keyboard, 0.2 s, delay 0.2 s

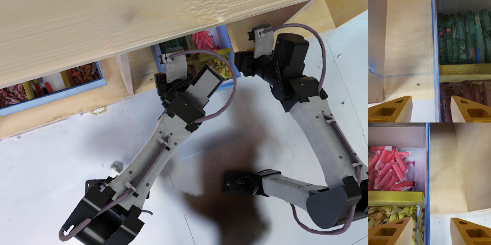R 300 630 282, -20 73 65, 95 0 30, 30. L 68 637 205, -21 72 66, 96 2 29, 31. Camera 784, 18 98 10, 98 -18 0

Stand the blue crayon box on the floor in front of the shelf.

R> a1 f2 w1 L> d1 f2 w3 x1
